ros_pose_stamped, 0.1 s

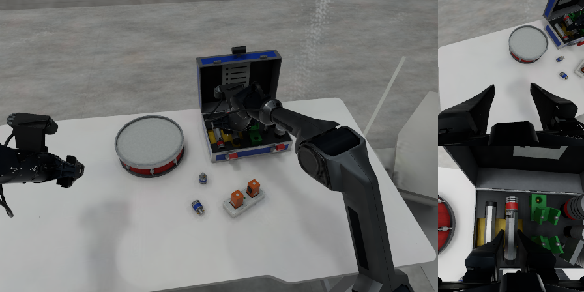R 519 -106 64, 44 5 -90, 11 -99 0, 22. L 300 293 205, 57 -13 -82, -22 -98 0, 69. Camera -107 13 723, 65 -8 -76, -10 -99 2
right_pose: {position: {x: 0.5187, y: -0.1062, z: 0.0642}, orientation: {x: -0.973, y: -0.055, z: -0.225, w: 0.012}}
right_gripper: {position: 0.0218}
left_pose: {position: {x: 0.3002, y: 0.2932, z: 0.2055}, orientation: {x: 0.947, y: -0.104, z: 0.302, w: 0.033}}
left_gripper: {position: 0.0691}

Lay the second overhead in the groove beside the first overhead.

right_pose: {position: {x: 0.5190, y: -0.1051, z: 0.0582}, orientation: {x: -0.977, y: -0.054, z: -0.207, w: 0.010}}
right_gripper: {position: 0.0000}
left_pose: {position: {x: 0.3003, y: 0.2932, z: 0.2056}, orientation: {x: 0.947, y: -0.104, z: 0.302, w: 0.033}}
left_gripper: {position: 0.0700}
